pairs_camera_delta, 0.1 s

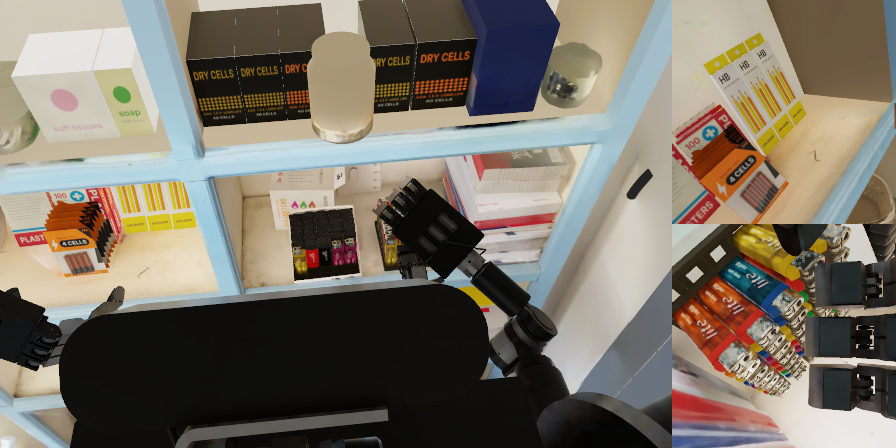R 125 24 1093, 5 9 99, 17 98 -10, 14, tips -111 -71 126, -92 -89 116, -67 -107 120, -45 -125 115. L -487 121 944, -5 -51 86, 100 -8 1, 114, tips -112 41 144, -161 174 130, -136 196 129, -109 216 122. Camera 950, -2 -63 -78

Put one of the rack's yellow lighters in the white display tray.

R: position x=+1 y=+5 z=-4 rotation rx=-0.8 ry=-0.1 rz=+0.2 grip=-1 thumb thumb_x=+0 thumb_y=+0 thumb_z=+0 index index_x=+0 index_y=+0 index_z=+0 middle middle_x=+1 middle_y=+1 middle_z=+0 ring ring_x=+0 ring_y=+1 ring_z=+0 | L: position x=+0 y=+0 z=+0 rotation rx=-0.1 ry=+0.0 rz=+0.0 thumb thumb_x=+0 thumb_y=+0 thumb_z=+0 index index_x=+0 index_y=+0 index_z=+0 middle middle_x=+0 middle_y=+0 middle_z=+0 ring ring_x=+1 ring_y=-1 ring_z=+0
